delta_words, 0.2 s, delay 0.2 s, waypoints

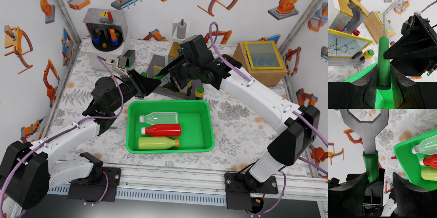R 2 590 440, -53 70 47, 49 71 -50, 45. L -23 594 433, 71 -1 70, 46 -75 -48, 20. Camera 850, 1 88 47, 100 -1 0

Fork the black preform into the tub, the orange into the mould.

R right 38 up 30 near 8 tipaway 4 ccw 3 tipright 1 open 1 L left 5 cw 3 tipleft 1 close 16
